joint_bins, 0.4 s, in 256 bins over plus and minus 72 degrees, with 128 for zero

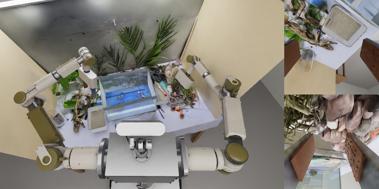R joints -10 77 -30 -64 -89 -107, 608 -254 84, -26 42 -87, -85 -52 0, 40. L joints -17 52 -92 -107 112 -12, 452 354 327, -17 15 -98, -70 -72 1, 80. Camera -148 -18 1255, 52 3 -85, 1 -100 -2

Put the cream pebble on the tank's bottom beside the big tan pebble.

126 129 132 129 129 124 70 128 128 128 128 128 128 242
